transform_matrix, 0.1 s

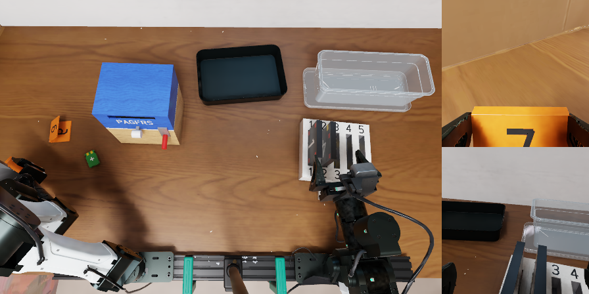R 243 -227 180, 99 10 -8, 10 -99 6, 91. L 233 590 83, 54 80 -25, 83 -56 0, 65. Camera 62 33 786, 32 0 -95, 1 -100 0
right matrix: 0.079 0.105 0.991 0.243 0.066 -0.993 0.100 -0.227 0.995 0.057 -0.085 0.180; gripper: 0.091
left matrix: 0.141 0.827 0.544 0.233 0.211 -0.562 0.800 0.590 0.967 0.003 -0.254 0.083; gripper: 0.065

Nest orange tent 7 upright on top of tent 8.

right matrix: 0.077 0.105 0.991 0.243 0.065 -0.993 0.100 -0.227 0.995 0.057 -0.084 0.181
left matrix: 0.153 0.828 0.540 0.232 0.233 -0.561 0.794 0.590 0.960 0.004 -0.279 0.067; gripper: 0.061
